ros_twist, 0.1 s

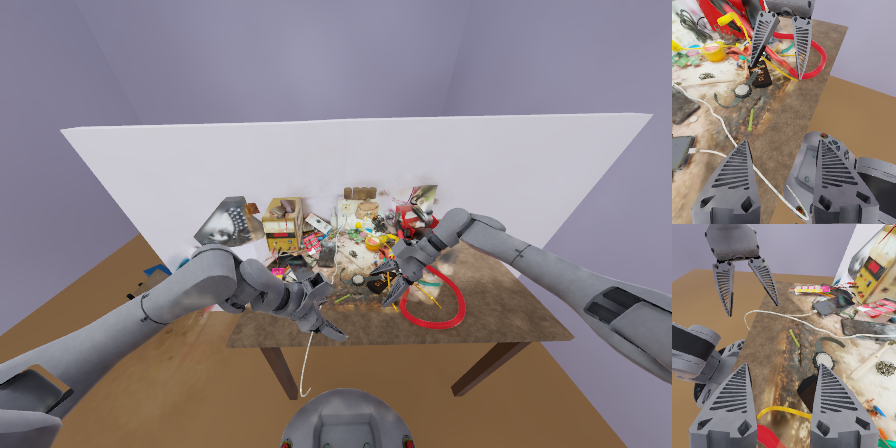R 465 -119 89, -8 64 -76, 99 13 0, 119. L 362 40 85, 24 -47 -85, -89 -46 0, 119. Base. Camera 54 26 663, 82 0 -58, -1 -100 -2

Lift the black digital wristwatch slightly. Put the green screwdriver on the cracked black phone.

right_twist: {linear: {x: 0.000, y: 0.000, z: 0.000}, angular: {x: 0.00, y: 0.00, z: 0.00}}
right_gripper: {position: 0.119}
left_twist: {linear: {x: 0.000, y: 0.000, z: 0.000}, angular: {x: 0.00, y: 0.00, z: 0.00}}
left_gripper: {position: 0.119}
cmd_vel: {linear: {x: 0.047, y: -0.002}, angular: {z: 0.01}}
